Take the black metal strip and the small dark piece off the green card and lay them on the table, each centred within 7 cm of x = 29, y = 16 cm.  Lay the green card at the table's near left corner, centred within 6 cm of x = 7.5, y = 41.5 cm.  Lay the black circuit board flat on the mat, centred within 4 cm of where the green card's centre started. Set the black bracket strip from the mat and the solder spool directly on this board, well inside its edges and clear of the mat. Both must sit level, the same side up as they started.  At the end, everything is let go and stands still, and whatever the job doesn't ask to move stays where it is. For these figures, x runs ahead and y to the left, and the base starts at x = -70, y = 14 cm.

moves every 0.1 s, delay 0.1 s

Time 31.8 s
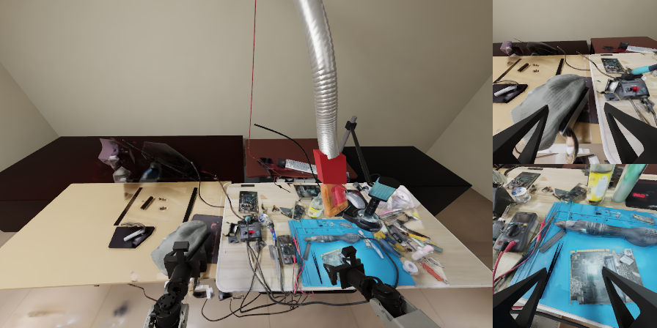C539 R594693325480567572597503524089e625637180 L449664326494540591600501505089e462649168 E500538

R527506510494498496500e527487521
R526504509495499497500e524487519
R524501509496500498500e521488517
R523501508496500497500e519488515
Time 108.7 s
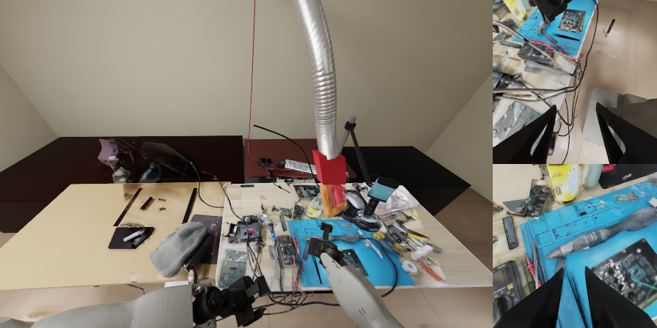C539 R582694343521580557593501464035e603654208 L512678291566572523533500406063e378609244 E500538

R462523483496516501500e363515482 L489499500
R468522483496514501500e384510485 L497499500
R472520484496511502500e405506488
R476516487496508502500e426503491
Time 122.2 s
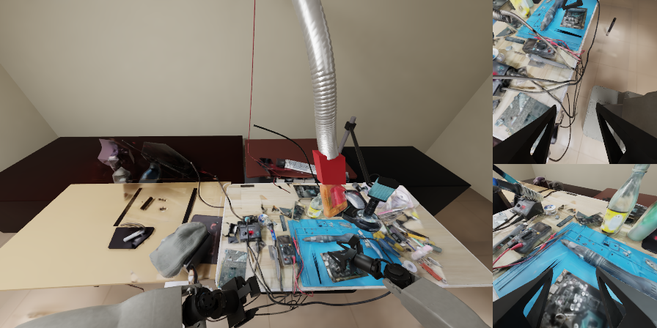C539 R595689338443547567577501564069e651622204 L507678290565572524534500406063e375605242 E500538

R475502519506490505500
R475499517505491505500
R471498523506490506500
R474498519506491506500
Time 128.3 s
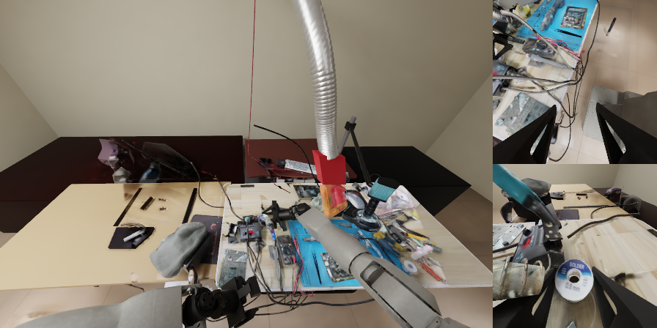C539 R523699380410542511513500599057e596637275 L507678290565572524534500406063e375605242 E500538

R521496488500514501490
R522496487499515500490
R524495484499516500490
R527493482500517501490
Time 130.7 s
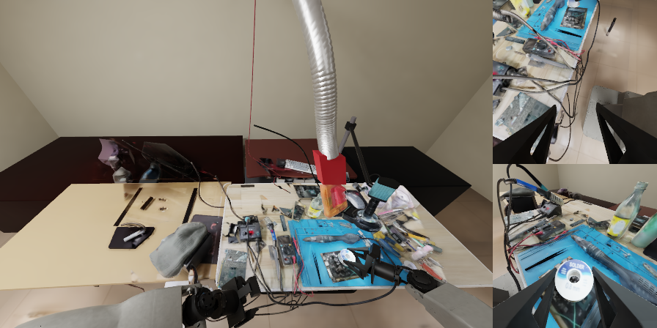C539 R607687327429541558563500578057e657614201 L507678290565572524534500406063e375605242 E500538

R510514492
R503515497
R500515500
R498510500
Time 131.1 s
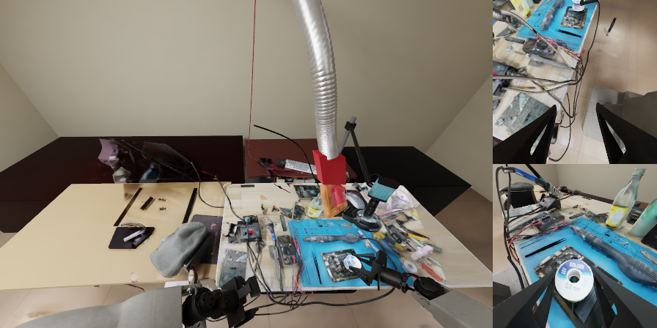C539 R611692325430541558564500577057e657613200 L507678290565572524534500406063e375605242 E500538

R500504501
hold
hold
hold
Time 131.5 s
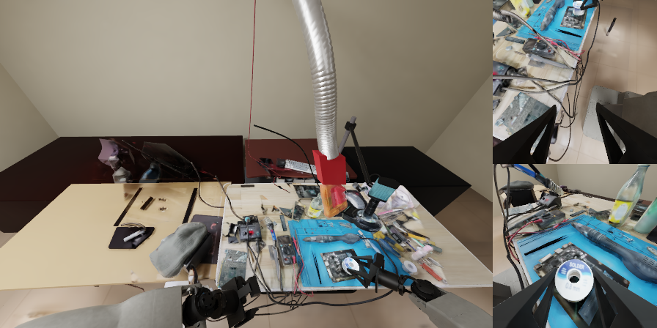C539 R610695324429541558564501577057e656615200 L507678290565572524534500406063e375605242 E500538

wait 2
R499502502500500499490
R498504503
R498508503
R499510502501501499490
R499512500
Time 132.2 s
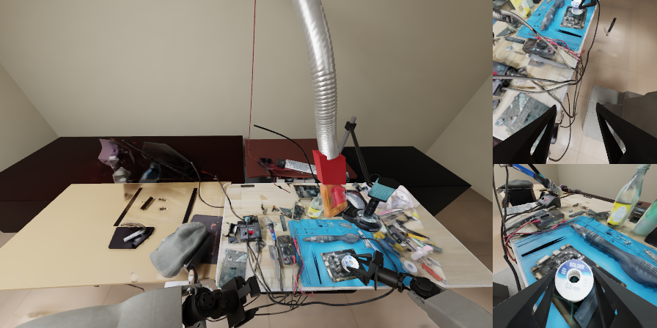C539 R610694326430541558563500577057e655616201 L507678290565572524534500406063e375605242 E500538

R498512499
R499508499
R499503500
hold
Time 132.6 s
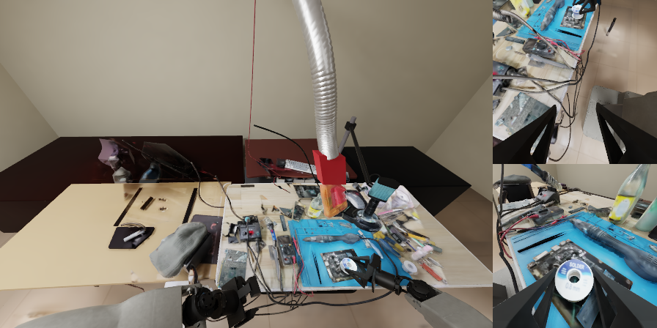C539 R610699325430542558564499577057e654618201 L507678290565572524534500406063e375605242 E500538

hold
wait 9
R500502500500500500514
R500502500500500500514
R500502500499500500513
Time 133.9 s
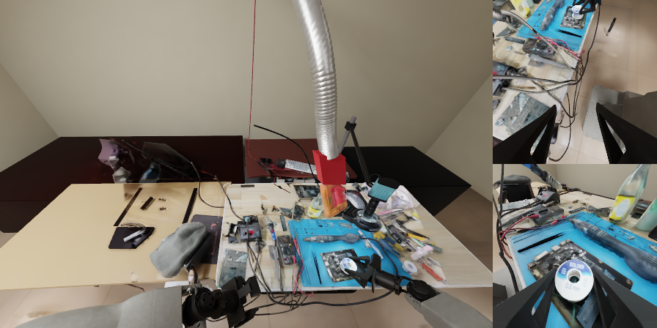C539 R610699325430542558564499577062e654618201 L507678290565572524534500406063e375605242 E500538

hold
hold
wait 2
R502495498
R504488497
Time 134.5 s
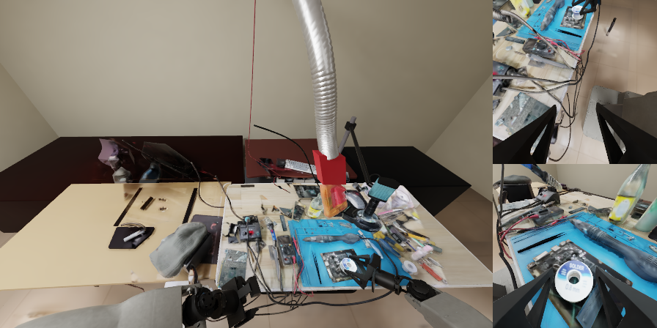C539 R610698325430542558564499577069e654617201 L507678290565572524534500406063e375605242 E500538

R510480491
R517478485498500498500
R521481480496500495500
R514492483496499496500
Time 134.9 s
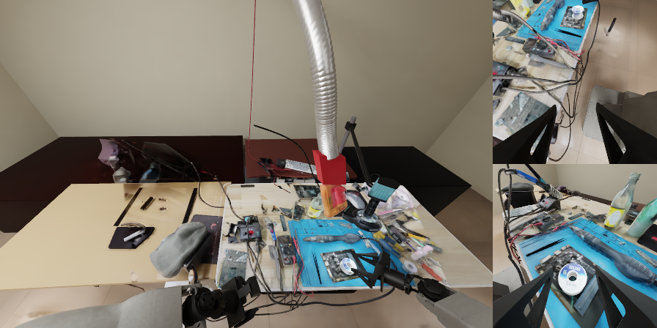C539 R614689323431542559564499577069e659610198 L507678290565572524534500406063e375605242 E500538

R515493480495499495500
R515492483496500496500
R514493481495500496500e513472493
R510499487496499497500
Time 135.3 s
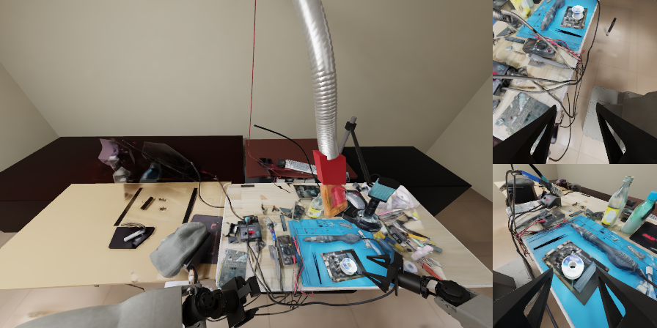C539 R619684319433547557564498577069e664600196 L507678290565572524534500406063e375605242 E500538

R502504493
R499504497
R499503498
R500502499
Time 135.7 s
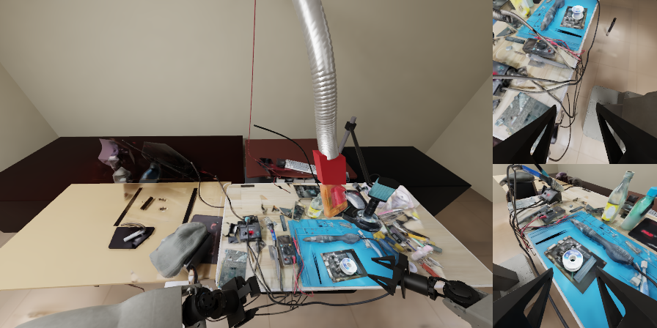C539 R622683316434551555563498578069e667595196 L507678290565572524534500406063e375605242 E500538

R500502499
R500502500
hold
hold
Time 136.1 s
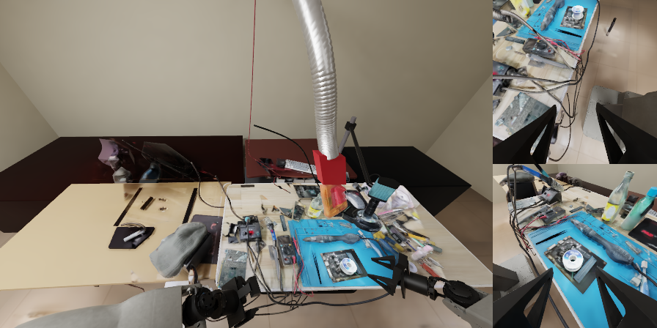C539 R622683316434551555563498578069e667595196 L507678290565572524534500406063e375605242 E500538

hold
hold
hold
hold
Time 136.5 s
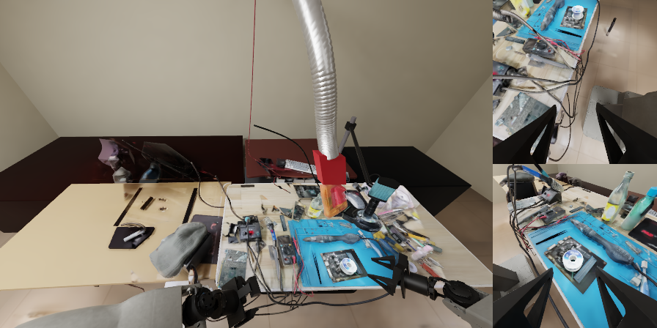C539 R622683316434551555563498577069e667595196 L507678290565572524534500406063e375605242 E500538

hold
hold
hold
hold
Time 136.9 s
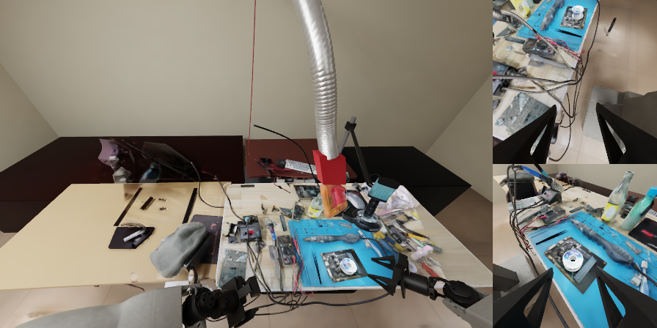C539 R622683316434551555563498577069e667595196 L507678290565572524534500406063e375605242 E500538

done
